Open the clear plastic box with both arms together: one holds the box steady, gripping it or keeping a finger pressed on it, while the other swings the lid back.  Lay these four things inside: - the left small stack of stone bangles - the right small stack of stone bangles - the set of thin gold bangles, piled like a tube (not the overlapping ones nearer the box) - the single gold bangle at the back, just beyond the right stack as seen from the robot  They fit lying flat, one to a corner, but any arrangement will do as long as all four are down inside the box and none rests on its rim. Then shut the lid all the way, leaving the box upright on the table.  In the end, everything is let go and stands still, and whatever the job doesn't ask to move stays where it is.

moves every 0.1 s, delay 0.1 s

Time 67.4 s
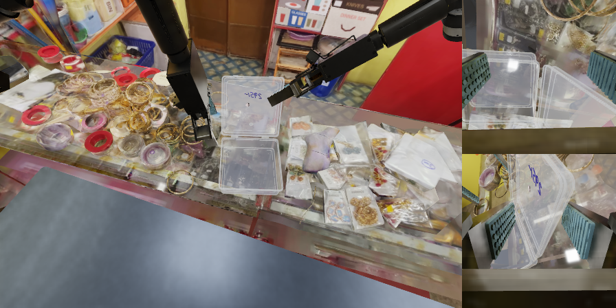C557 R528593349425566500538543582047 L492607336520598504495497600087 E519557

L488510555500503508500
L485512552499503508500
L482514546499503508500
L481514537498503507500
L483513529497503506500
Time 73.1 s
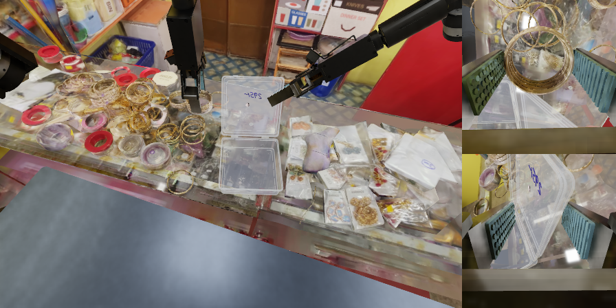C557 R528593349425566500538543582047 L483596347500600499506501600063 E519557

L505481473
L503490485
L501498497
hold
hold
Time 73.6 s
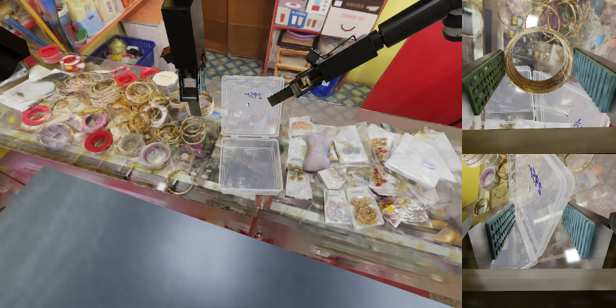C557 R528593349425566500538543582047 L485589339501600500506500600063 E519557

L508505493
L527517476501500501500
L545530454
L550536439
L541534438500501500500
L525524455
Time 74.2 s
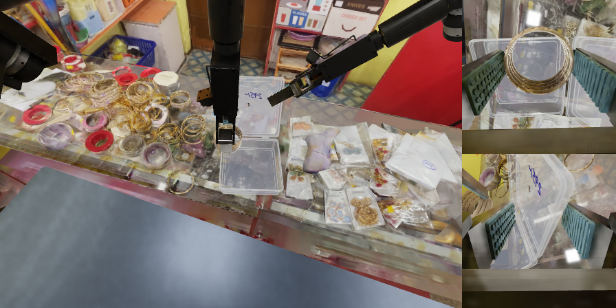C557 R529593349425566500538543582047 L503601319500600501505499600063 E519557

L510510482
L502502497
hold
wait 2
L499504501499498499500
L499507501499497499500
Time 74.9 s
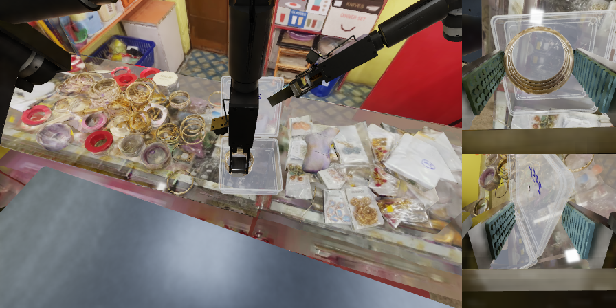C557 R528593349425566500538543582047 L507606311500600500505500600063 E519557

L498509500
L498510499
L498509499
L499508499
L499507499
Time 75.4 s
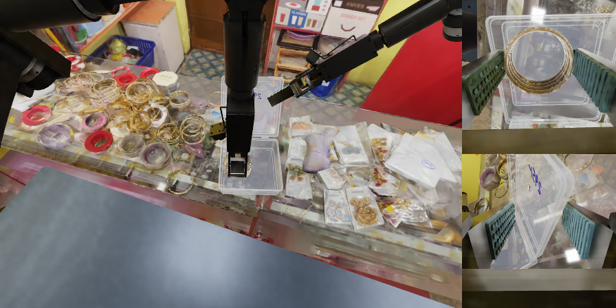C557 R528593349425566500538543582047 L507610311500600500503500600063 E519557

L499507499
L499506499
L499505499
L499505500
L499505500
